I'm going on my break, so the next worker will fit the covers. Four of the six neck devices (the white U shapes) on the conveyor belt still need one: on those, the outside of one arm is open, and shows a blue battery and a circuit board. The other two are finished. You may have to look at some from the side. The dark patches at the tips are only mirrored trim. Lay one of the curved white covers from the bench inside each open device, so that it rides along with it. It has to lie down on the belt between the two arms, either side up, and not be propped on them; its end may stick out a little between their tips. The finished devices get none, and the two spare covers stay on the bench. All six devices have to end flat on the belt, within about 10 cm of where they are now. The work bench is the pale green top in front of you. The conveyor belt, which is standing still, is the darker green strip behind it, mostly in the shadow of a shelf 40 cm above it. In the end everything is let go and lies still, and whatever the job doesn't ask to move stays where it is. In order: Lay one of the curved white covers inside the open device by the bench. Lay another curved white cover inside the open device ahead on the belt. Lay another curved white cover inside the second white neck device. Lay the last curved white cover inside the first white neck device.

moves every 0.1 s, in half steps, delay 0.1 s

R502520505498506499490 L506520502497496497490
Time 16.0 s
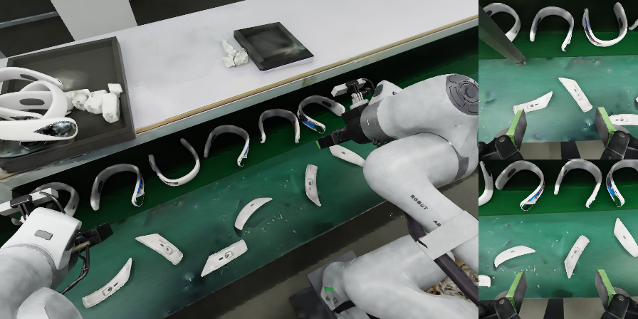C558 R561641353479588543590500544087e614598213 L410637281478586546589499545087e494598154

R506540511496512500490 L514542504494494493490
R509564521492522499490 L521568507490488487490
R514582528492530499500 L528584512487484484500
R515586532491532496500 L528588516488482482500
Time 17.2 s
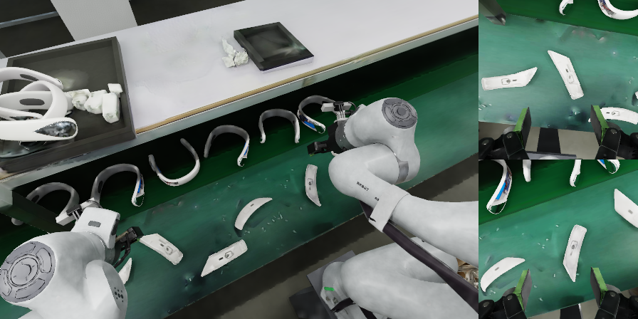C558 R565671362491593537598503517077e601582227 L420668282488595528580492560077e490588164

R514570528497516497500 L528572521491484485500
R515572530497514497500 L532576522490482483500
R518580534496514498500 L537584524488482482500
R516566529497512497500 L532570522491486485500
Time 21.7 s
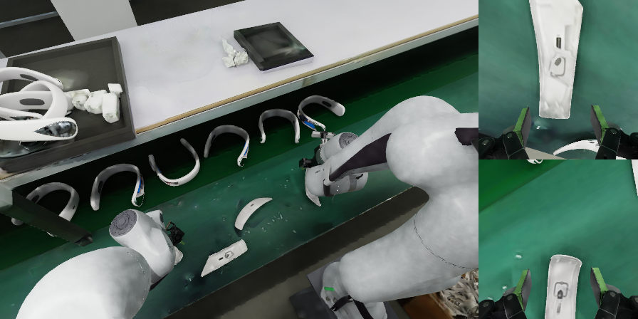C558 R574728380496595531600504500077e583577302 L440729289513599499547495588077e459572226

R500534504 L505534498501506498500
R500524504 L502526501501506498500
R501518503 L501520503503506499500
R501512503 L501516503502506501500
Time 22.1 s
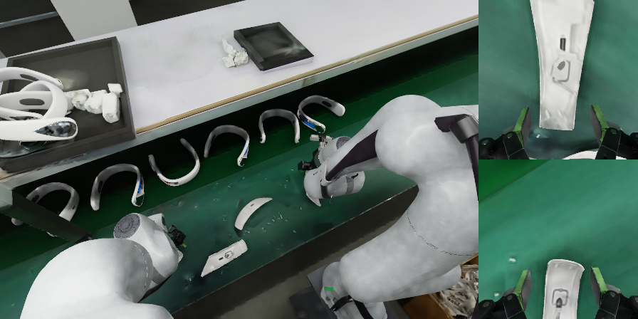C558 R574734380497595531600504500077e582580308 L440734288513599499546495589077e456574231

R502510501 L501514503502506501500
R500508500 L504510502500506500500
R500506500 L504508502501506498500
R500506500 L504508502501506498500
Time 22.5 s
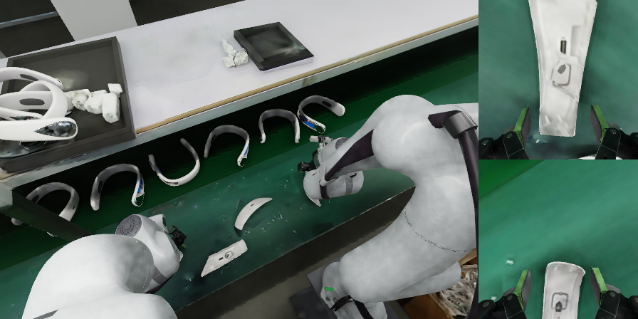C558 R574735380497595531600504500077e582581310 L440735289513599499546495588077e455574233

R500504500 L502506501501506498500
R500502500500500500473 L502506501500506500473
R500500500500500500473 L499504502502506501473
R500500500500502500474 L499502502502506501474
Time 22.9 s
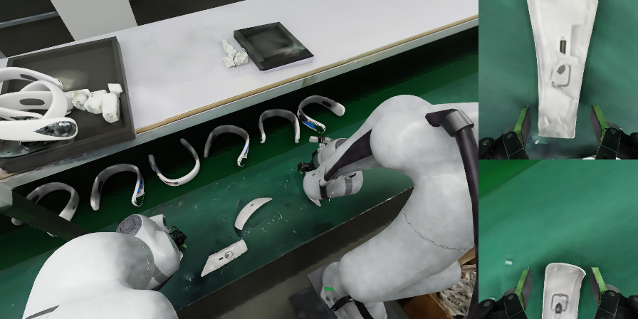C558 R574736380497595531600504500068e582582311 L440736289513599499546495589069e455575234

R500500500500502500489 L502502501502506501489
L503502499500506500500
L503502499500506500500
hold
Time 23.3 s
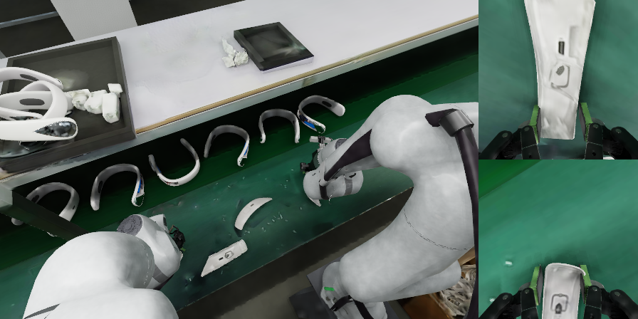C558 R574736380497595531600504500049e582582311 L440736289513599499547495588050e455575235

hold
hold
hold
hold
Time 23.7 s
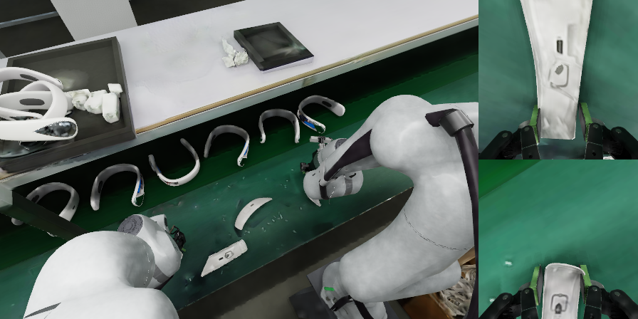C558 R574736380497595531600504500049e582582311 L441737289513599499549495587050e455575235

R498500499500500500482 L498498499500500500482
R501500498500500500482 L498498499500500500482
R501500498500500500483 L498498499500500500482
R501500498500500500491 L498498499500500500492
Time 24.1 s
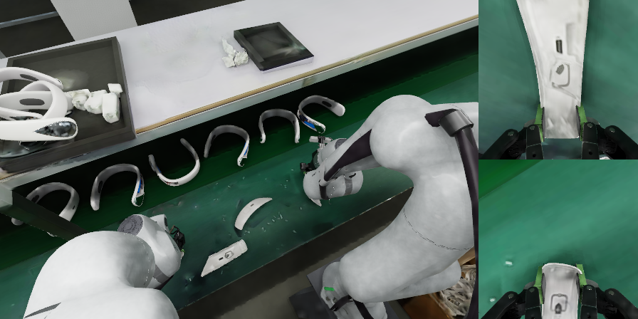C558 R574736380497595531600504500040e582582311 L441737289513599499549495587040e455575235

R501500498500500500491 L498498499500500500492
R501500498500500500491 L498498499500500500492
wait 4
R499482497 L498480499
R501464498 L498462499
R499436497 L498434499
R499408497 L501408498
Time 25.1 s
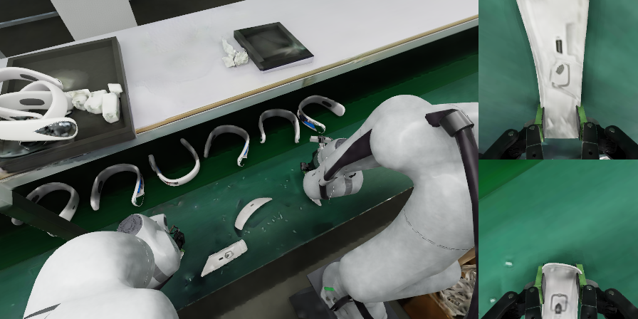C558 R574735381497595531600504499040e582581309 L440736289513599499549494587040e455574233

R500400494 L502402494
R501402487 L501406492
R503428482 L502432486
R507456479 L500458480
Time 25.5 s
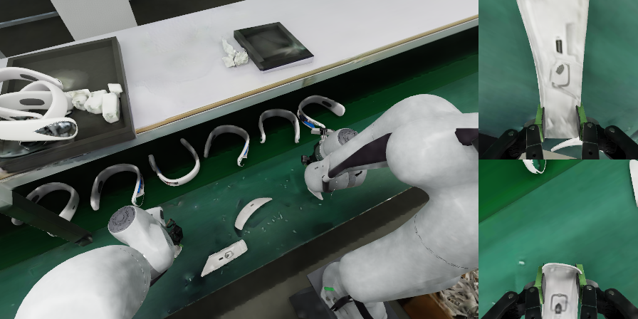C558 R573725383496595532600504499040e583576300 L440725292514599500550493586040e459572224

R509478480 L499480476
R510488482 L498490473497496503490
R510492487 L498492473495496502490
R508490490 L499492476497496503490
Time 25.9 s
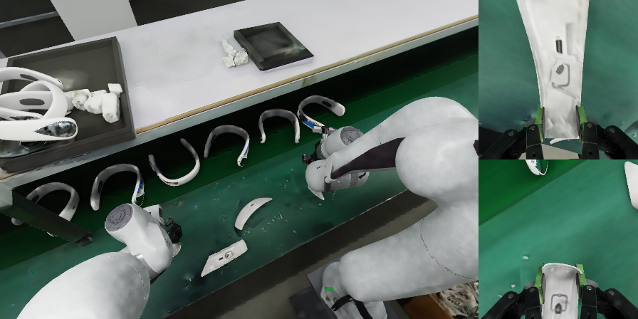C558 R573722381496595532600504499040e584574295 L441722292514599500550493586040e461571220

R508488492 L500490480
R507488494 L499488487
R504490495 L499490491
R502494496 L499494497
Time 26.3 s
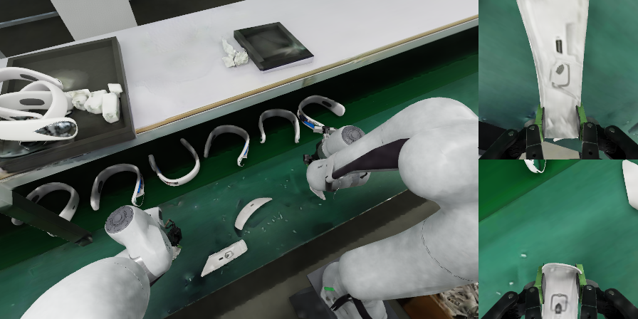C558 R574721380497595531600504499040e585574294 L441721289513599499549494587040e462570218

hold
hold
L499504502
L501504503
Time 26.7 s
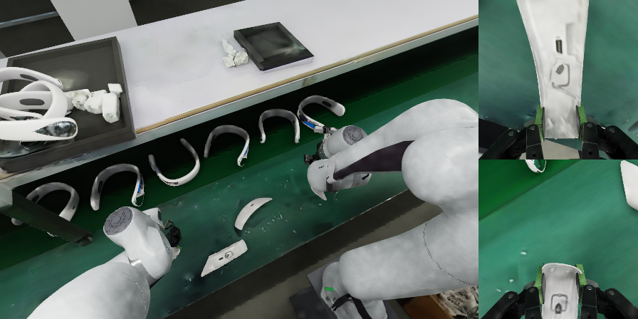C558 R574720380497595531600504500040e585573292 L440720288513599500549494587040e463570216

L501504503
L501504503
L501504503
L501504503
L501504503
L501504503
R506500518501496498490 L521500507503504503490
R511498531503492497490 L541494511506506507490
R519496552504488495490 L564486523515510511490
R527496566505484493490 L579478533523512512490
R524498562504486495490 L574474531526510511490
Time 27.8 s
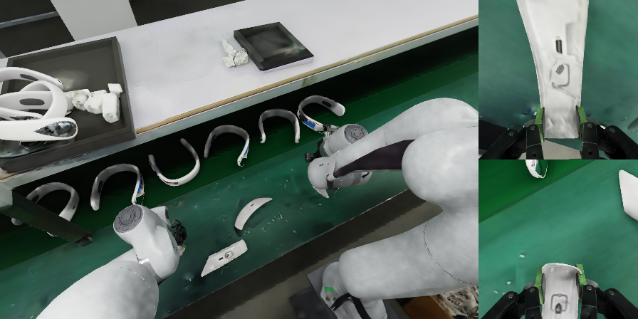C558 R576719383497594533600502504040e585574293 L445720291510599501552494585040e464570216

R527500574505484493490 L556470541533510499490
R530500584505480493490 L537470552541508489490
R524502571505484493490 L517476542535508489490
R527500579505482493490 L501480544534508486490
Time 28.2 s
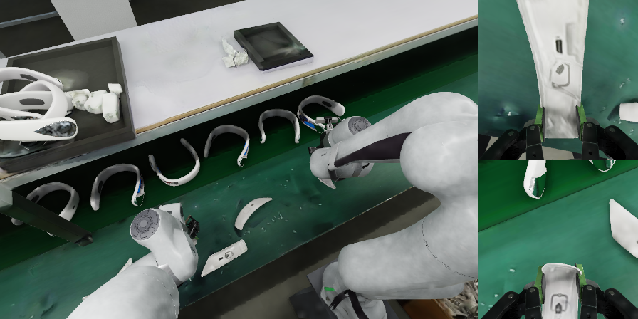C558 R580717392497593536599498513040e587575297 L455718298512598514557482580040e466570214

R528500583505480493490 L494484550536508482490
R523500575503480493490 L492488549531508483490
R529500582505480493490 L489490563532508481490
R532500589506478492490 L487494573533508479490
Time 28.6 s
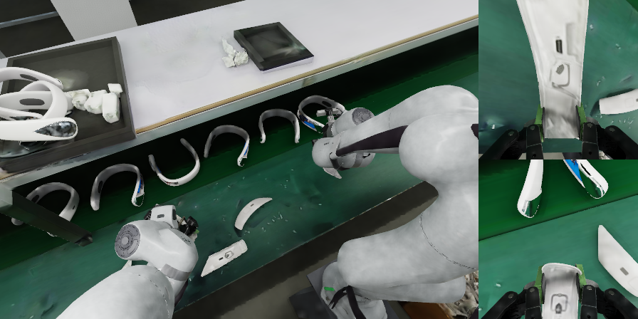C558 R584716402497592538597494522040e589577302 L455715303522593529557464574040e463570214

R526502578505480493490 L486500568527508481490
R528504583505478493490 L481504581529508482490
R529504590507476494490 L478506593530508480490
R526506578506480496490 L477508586527506483490
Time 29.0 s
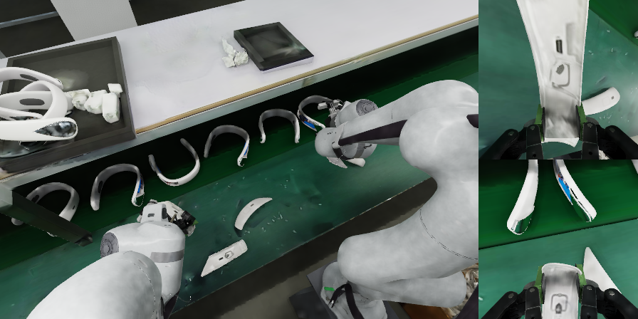C558 R588714413496591541595490531040e593579306 L454713312534584541555447564040e461571218

R526508578507482499490 L467512593524504489490
R524510577506482500490 L462514599522502490490
R522508581508480501490 L461512607524502490490
R518508566506484500490 L465514587518502494490
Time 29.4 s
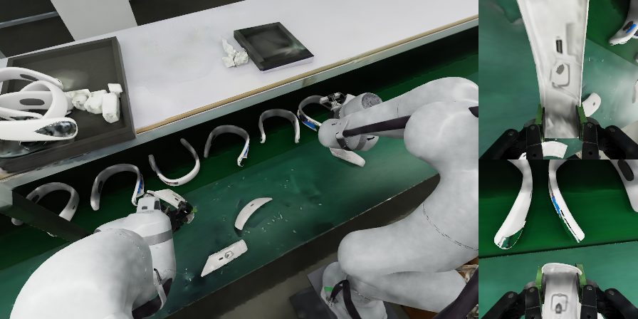C558 R592714422493590544591488539040e598583311 L453712323543576549552435555040e458572227

R518510566506486502490 L462518590517500496490
R514512569507484503490 L462518595514500497490
R516512576508482506490 L460514605516500498490
R514512565507486505490 L463514588513498499490
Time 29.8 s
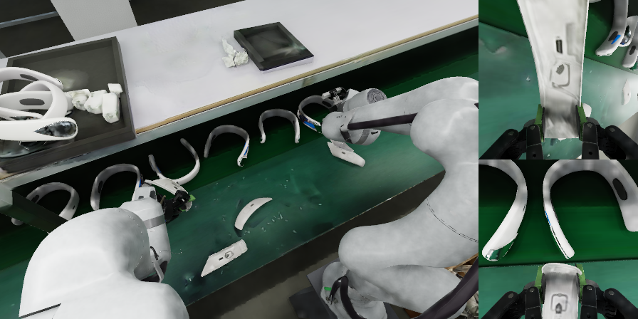C558 R594713431489588547589487544040e605587315 L450712334547571553550429550040e457576237

R517514568508486508490 L462516590513498499490
R515516572510486508490 L462518595515498500490
R514516580511484511490 L460516605516500498490
R512516568509486510490 L465516589513498499490
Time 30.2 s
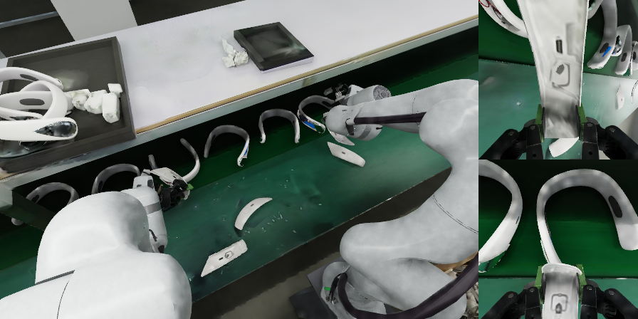C558 R596714439483586549586488550040e612592319 L447712346549567555549426546040e455579245

R514516571509486510490 L463518593513498499490
R512516575511486511490 L463518597515498500490
R510516580510484513490 L463514608518500499490
R509514567509488510490 L466514590516500498490
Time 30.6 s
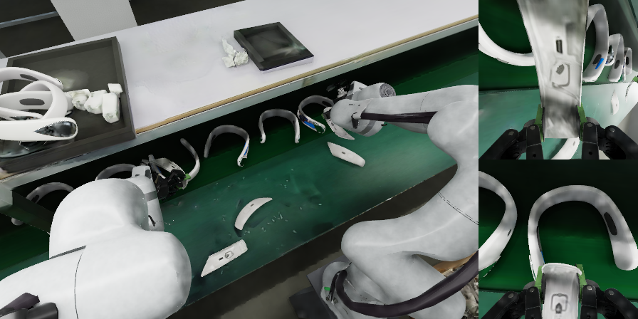C558 R597714447476582551583490555040e621600322 L443712357551564558549424542040e453584252

R507516570511488511490 L467516594516498498490
R505518571511486511490 L464518600516498498490
R499518575511484511490 L464516611516498498490
R501516564510486508490 L469514593515498500490
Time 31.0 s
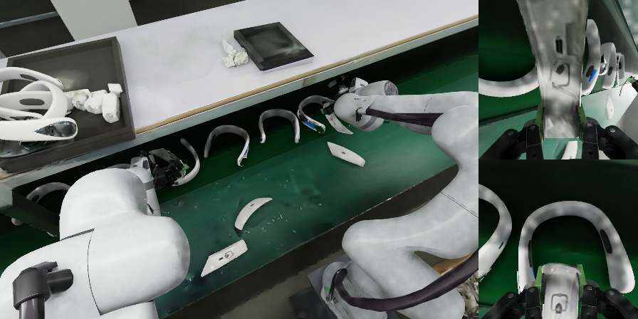C558 R598715456468579553580492560040e627608325 L440712368553560560548421538040e451589259

R495516568511486509490 L468522597509498499490
R485518572512482507490 L469528600503498499490
R483518567512484507490 L471528594
R475520563511484505490 L478544569483498504490
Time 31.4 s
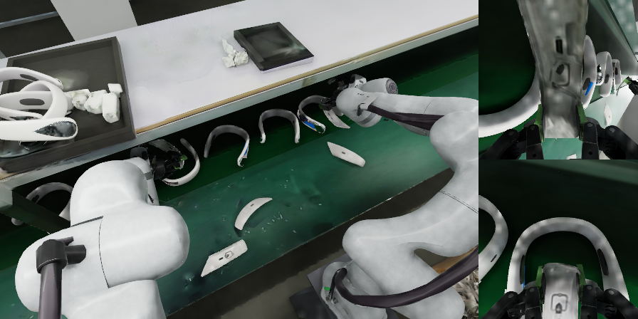C558 R596715464461575554575492566040e631617328 L437713380553558562547419535040e449596265

R471522557512486503490 L485558541468500508490
R467530551506486500490 L488564523456500512490
R465536546501488498490 L490564518454498517490
R472544540496490494490 L490558518457498519490
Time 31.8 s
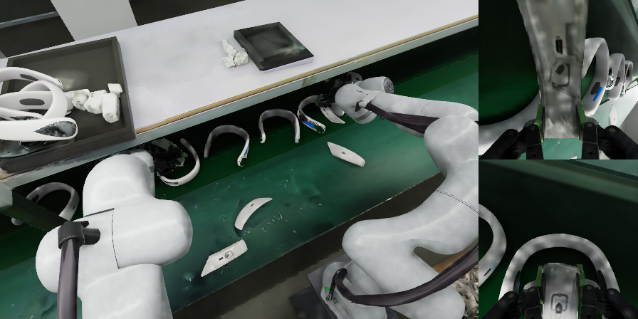C558 R591716471455571554570491571040e632625332 L436719383554568550548426547040e449602271

R480550537492494492490 L490554518464496518490
R492556529489496489490 L489550517470498515490
R499562523486498487490 L487546514474498515490
R503560519484500487490 L488542512475500513490
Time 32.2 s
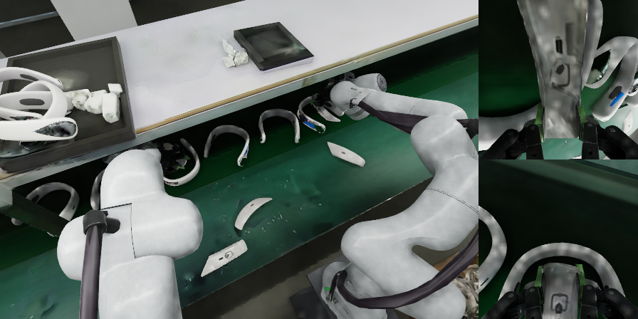C558 R587720474454574549567493574040e628630336 L437725383549579536552440561040e453606274

R506556516484504487490 L491538511476500511490
R507552514485506489490 L493536512476500510490
R508550512485506489490 L492536514478500510490
R509548510487506490490 L494534515478502510490
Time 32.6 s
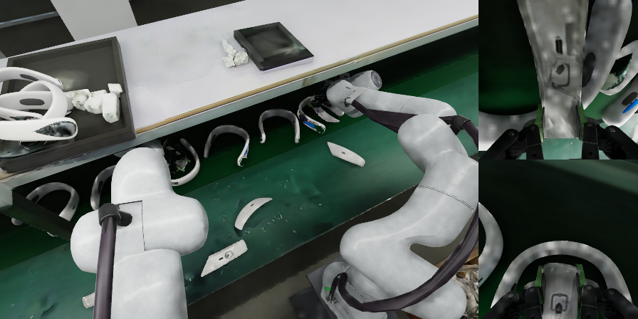C558 R586725475456578544565495576040e623632339 L436729382546585525554451568040e454610277

R511546511489506491490 L495534513478502510490
R511544511489506491490 L496530514481502509490
R511542509489506491490 L494528515485502509490
R511540509491506490490 L494524515488502508490
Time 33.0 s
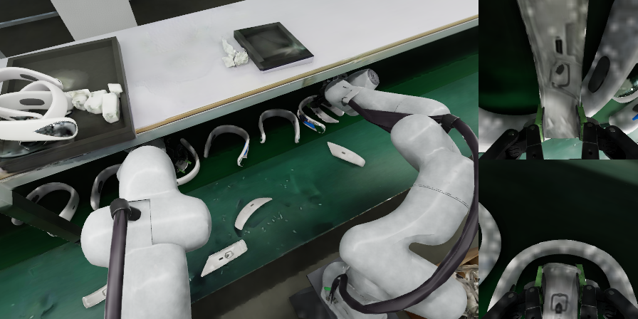C558 R585728476457581540565497576040e620633341 L436733382544588516555460573040e455614280

R511538509491506490490 L494522515490502509490
R510536507493506491490 L496518514491502507490
R510534507492506492490 L496516514492502508490
R512534507492506492490 L496514514495502507490
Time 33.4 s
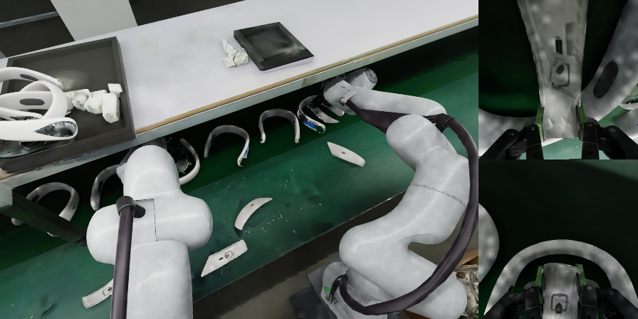C558 R585729476458582539565497576040e619634342 L436734382543590511555464575040e455617281

R513534505492506492490 L496514514495502507490
R513534505493506491490 L497514512495502507490
R513534505493506491490 L497512512495502507490
R511532505493506491524 L497512512498502506524
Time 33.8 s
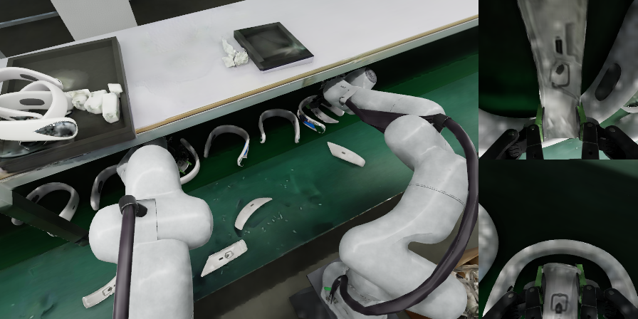C558 R585730476458582538564498576040e618635342 L436735382542590509556466576040e455618282

R511530505494508493524 L497512512498502506524
R511528505494508493524 L497512512500504506524
R514530504494506493514 L498510510500502504514
R511526505496506494500 L501508509
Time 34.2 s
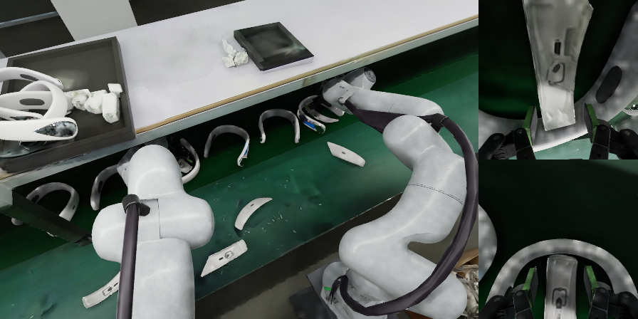C558 R586731476459583537565498576063e618636343 L436736383541591508557468576063e456620282

R507518505498504495500 L500502504
R503508503
L499496502
R500496500 L500496500
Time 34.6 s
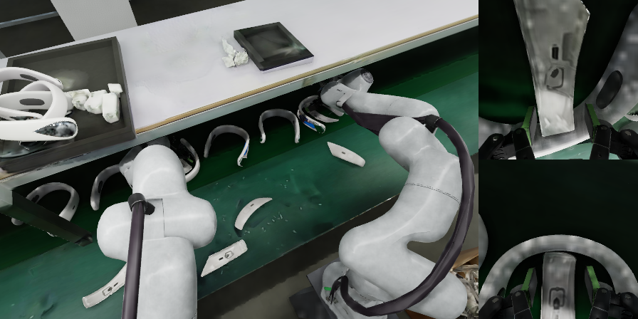C558 R587734477462585536567498575064e617638343 L436737383539592508558469576064e457621283

R501496498 L502496501
R501496498 L504496500
L504496500
L502496501
L502496501
L503496499
hold
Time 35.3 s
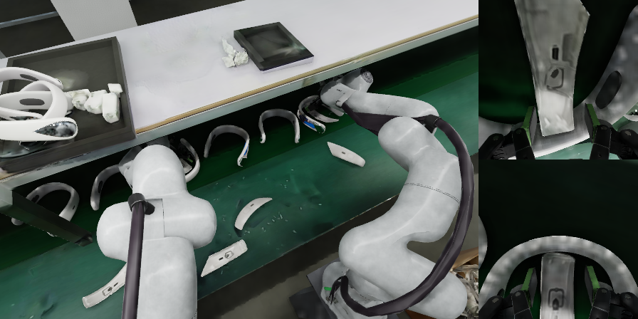C558 R587734477462585537567498574064e616638344 L436737384539592508557469576064e457621283

hold
hold
hold
hold
R500500496
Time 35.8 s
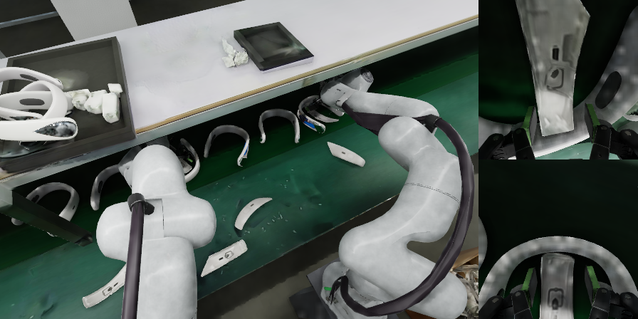C558 R587734478462585537567497574064e616638343 L436737384540591508557469576064e457621283

R500502496
R500502496
R500502496
hold
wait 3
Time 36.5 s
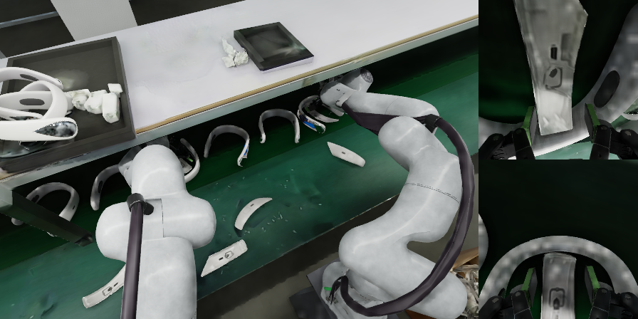C558 R586734477462585536566497575064e616638343 L436736384540591508557468576064e457621283

hold
hold
hold
hold
